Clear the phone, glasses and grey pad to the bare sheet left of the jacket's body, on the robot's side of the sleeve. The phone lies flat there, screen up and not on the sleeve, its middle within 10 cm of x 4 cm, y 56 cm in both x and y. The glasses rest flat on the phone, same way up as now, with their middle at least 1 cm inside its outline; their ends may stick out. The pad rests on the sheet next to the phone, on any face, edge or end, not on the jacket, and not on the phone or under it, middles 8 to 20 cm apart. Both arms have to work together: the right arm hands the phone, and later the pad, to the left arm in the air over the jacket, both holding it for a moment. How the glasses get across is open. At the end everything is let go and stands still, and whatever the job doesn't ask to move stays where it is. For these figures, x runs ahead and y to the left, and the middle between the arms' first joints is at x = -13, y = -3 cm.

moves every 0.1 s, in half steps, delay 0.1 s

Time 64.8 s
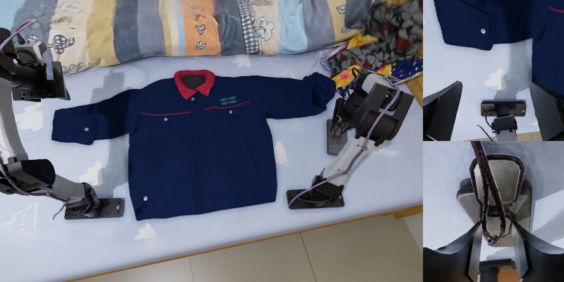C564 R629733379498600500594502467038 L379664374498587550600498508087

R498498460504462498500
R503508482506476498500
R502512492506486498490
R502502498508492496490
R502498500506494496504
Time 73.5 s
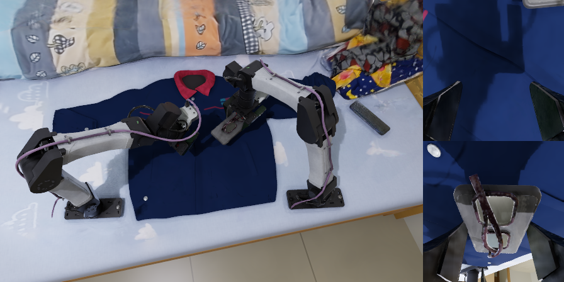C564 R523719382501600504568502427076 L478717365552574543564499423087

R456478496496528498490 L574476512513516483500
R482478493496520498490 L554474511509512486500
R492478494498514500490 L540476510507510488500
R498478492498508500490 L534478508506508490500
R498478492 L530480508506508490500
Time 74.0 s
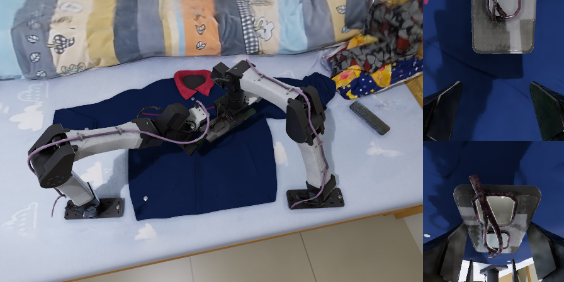C564 R515720382503600503558501419076 L486717365557571542560498420087

R498476492 L528482507506506492500
R498478492 L526482507506506492500
R496478494 L522484505504506492500
R496482496 L516488503502504494500
R498486498 L510494501
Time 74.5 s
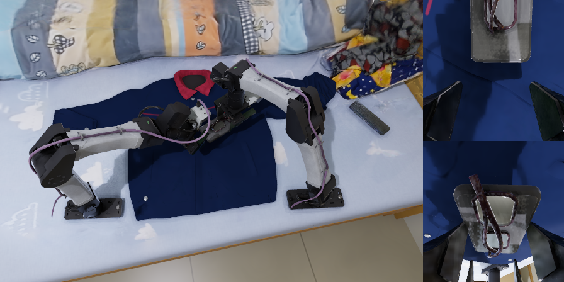C564 R515718381503600502557500418076 L489715366560568542558498419087

R498490500 L504498500
R500492500
R498492500
R498492500
R498492500
R498492500
R498492500
R498492500
R500492502
R500494502
R500494502
R500494502
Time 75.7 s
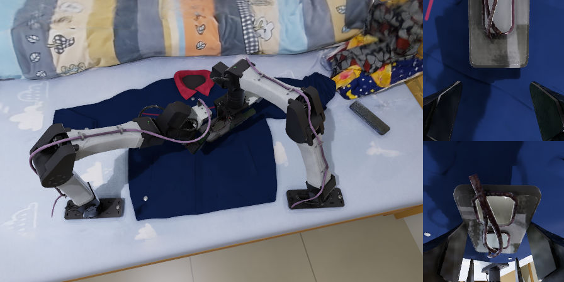C564 R515718381503600501557499418076 L490714366561567542557498418087

R500496502
hold
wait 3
L502504500
L504506502
L510510504
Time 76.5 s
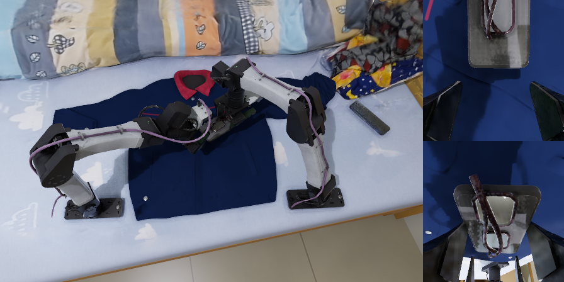C564 R515717381503600502557500418076 L490714366561567541557498418087

L516512507
L527506513
L537498518
L545492526504500494500
L547490528504500494500
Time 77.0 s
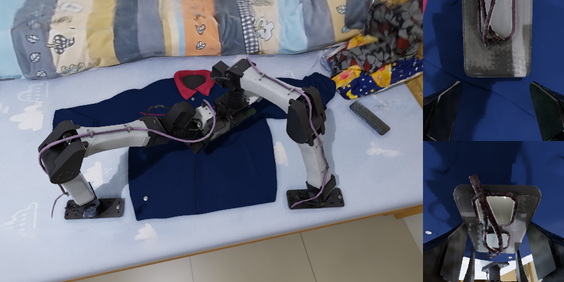C564 R515717381503600502557500418076 L493718368560569540557498418087

L545492530504498494500
L545494530504498494500
L545494530504498494500
L547494530504498494500
L539494526504498494500
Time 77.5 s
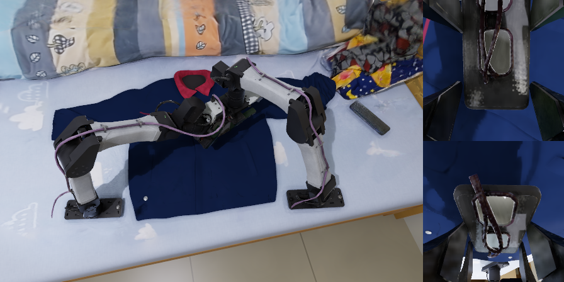C564 R515717381503600502557500418076 L500717373562567541557498418087

L531494522
L519496513
L514496509
L506498504
L506498504
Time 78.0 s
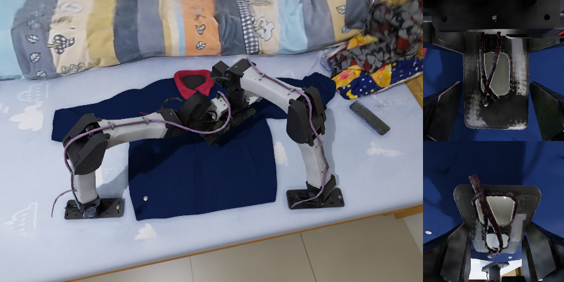C564 R515717381503600502557500418076 L506717376563566542557498418087

L506498504
L506498504
L504498504
L502496504
L502496504
hold
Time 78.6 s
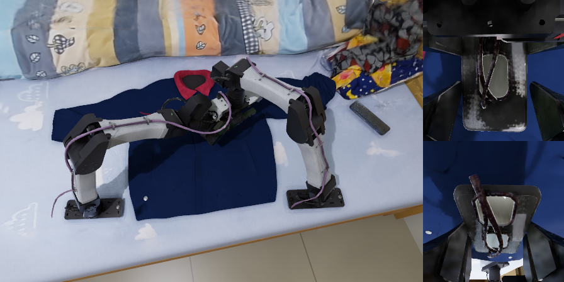C564 R515717381503600502557500418076 L506717376563565542557498418087

hold
hold
hold
hold
L498502500500500500460
L498502500500500500460
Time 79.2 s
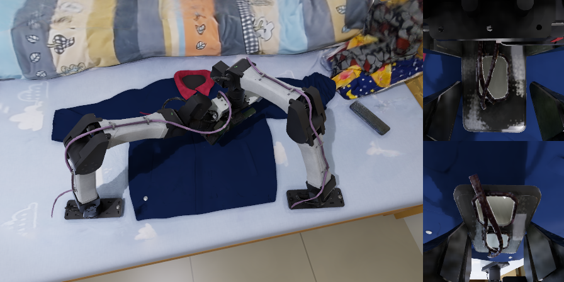C564 R515717381502600502557500418076 L507717376563565542557498418082

L498500500500500500460
L498502500500500500460
L500500498500500500460
L500500498
L500502498
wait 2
R500500500500500500514
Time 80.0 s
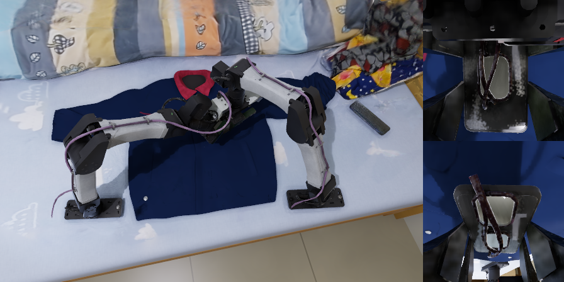C564 R515717381502600502557500418076 L507717377563565543557498418077

R500500500500500500512
R500500500500500500511
hold
L500496498
L500494500
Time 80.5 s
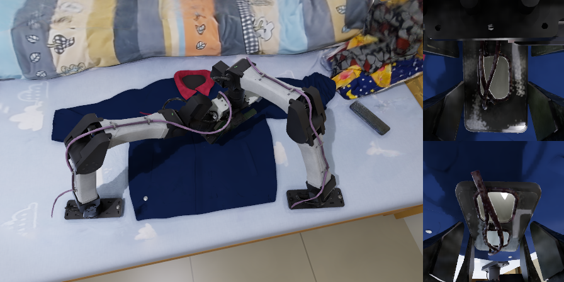C564 R515717381502600502557501418087 L506717376563565542557498418077

L500494500
L500496500
R504494500 L500496500
R508488502502500500500 L500496498
R518474507504502502500 L500496500
R528458509506502504500 L500496500
R556446511510506506500 L490494499
R582446510510512508500 L478494501500498498490
R612456508510518508500 L448492501500492498490
R622464510513522511500 L425476508502486494490
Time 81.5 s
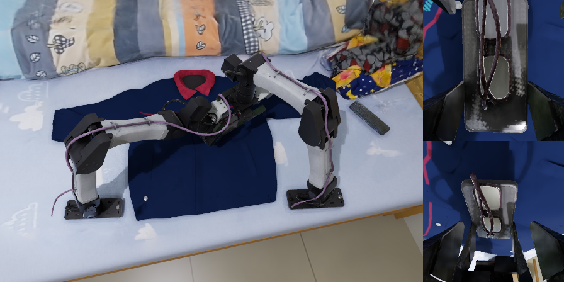C564 R524708382498600507552507415087 L504722375561568541557499418077

R632476509514526509500 L395454515506480490490
R636482509516528509500 L374440528511474487490
R640488513514530509500 L358440531513470485490
R641494517514532507500 L352450529513470487490
R641500521510534504500 L351462525510470491490
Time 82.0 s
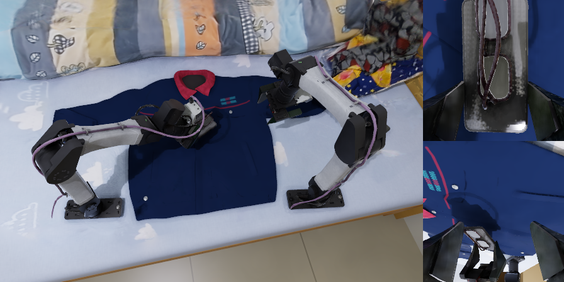C564 R554702382496599516530516406087 L479721374555569547567498426077

R641504523506534502500 L351468523510472493490
R641508525504536500500 L351470519508472494490
R641512525500536500500 L347474514508474494490
R643514525500538500500 L348478504508476496490
R643514525500538500500 L346488490504480500490
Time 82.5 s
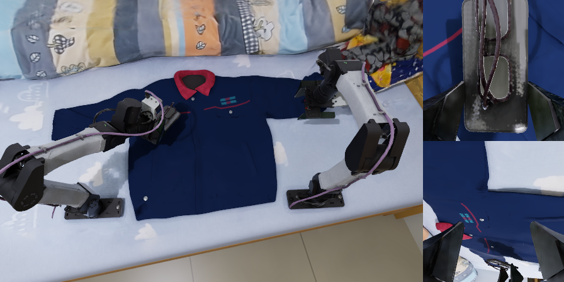C564 R585701386500598520498520402087 L445717378543565562584497445077

R645516527498538500500 L347494476500480502490
R645518531496538502500 L349498468498480504490
R644522537496540502500 L350502458498480504490
R643524533496542502500 L352506453496480504490
R639530529494546502500 L356508449494480504490
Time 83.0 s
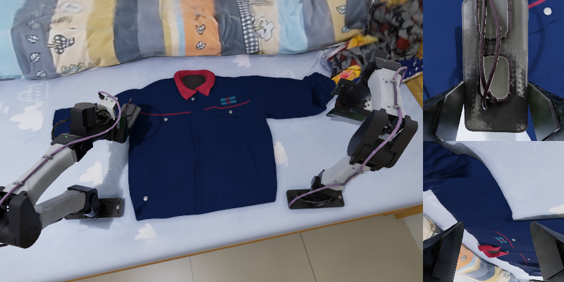C564 R613702389506598518469519407087 L414715377528562573594497466077

R639536527494550502500 L363510445494482502490
R635546523492554504500 L373514436494488500490
R633554519488558503500 L384516426494490500490
R632558513488554503500 L398520413496496498490
R630560507488548501500 L411522407498500498490
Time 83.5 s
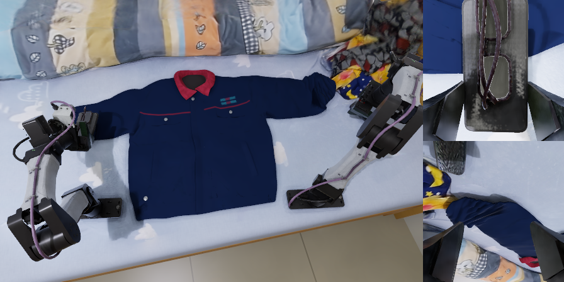C564 R641707393508599512438514423087 L376716366503564577600499497077

R624564494488538501500 L421524402500504496490
R619564488490530499500 L429526402500508494490
R601562487490518499500 L444526413504512494490
R587558486492510498500 L452516427510514499490
R565548491492502498500 L467512448514518503490
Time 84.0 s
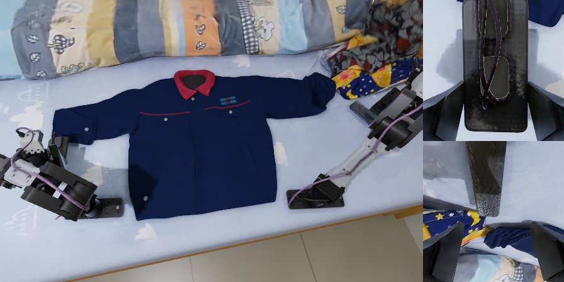C564 R662715392508599507422511439087 L352725343492569572599497514077

R548542492492498498500 L476514461516518503490
R532534496492498498500 L493516476514518501490
R522532497492498498500 L501514484514518499490
R518532495492498498500 L508502496516516499490
R518530495492498498500 L510496503516512497490
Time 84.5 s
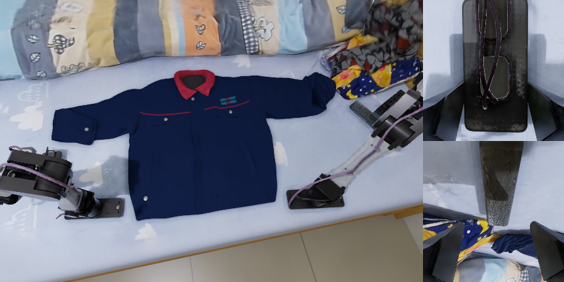C564 R667717392508599507421511440087 L345733333492569572599500511077

R518530495492498498500 L514486509516510495490
R518532495492498498500 L515482513516508493490
R516528495494498500500 L517480515516506491490
R512518497 L517480515516504491490
R508504498 L517480515514504491490
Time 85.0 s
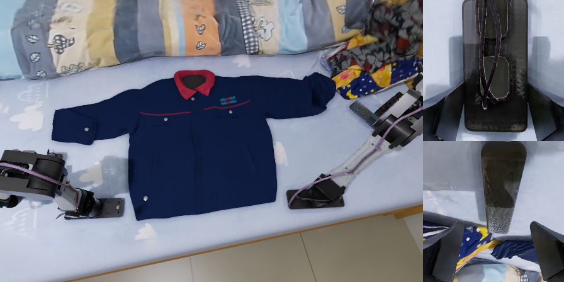C564 R669721391508600505422509439087 L344734332493569572600503507077

R504496500 L517480515515504489490
L519482515513502489490
L521488511511502489490
L526494507509502488490
L520496505504500490490
